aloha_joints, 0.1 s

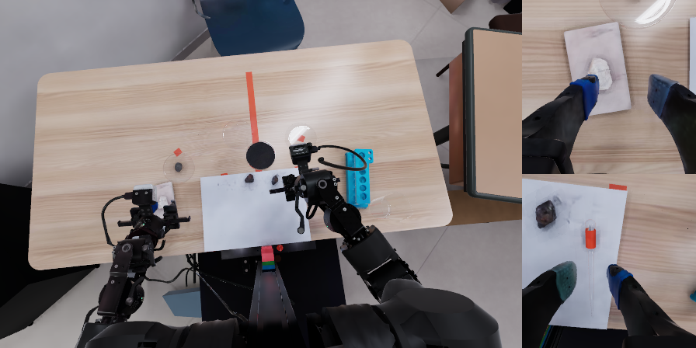R joints 7 17 -31 97 14 -26 -85, 233 -100 71, 15 2 -99, 8 -100 -1, 27. L joints 29 -39 1 101 -38 7 34, 220 256 69, 56 -2 -83, -4 -100 0, 40. Camera 142 10 752, 19 -2 -98, -10 -99 0
[0.512, -0.685, 0.022, 1.769, -0.655, 0.126, 0.585, 0.43, 0.114, 0.290, -0.537, 1.695, 0.251, -0.457, -1.477, 0.30]

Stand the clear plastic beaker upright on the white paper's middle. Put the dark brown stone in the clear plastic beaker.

[0.439, -0.625, 0.192, 1.908, -0.516, 0.236, 0.713, 0.44, -0.236, 0.524, -0.374, 2.045, 0.351, -0.417, -1.225, 0.76]
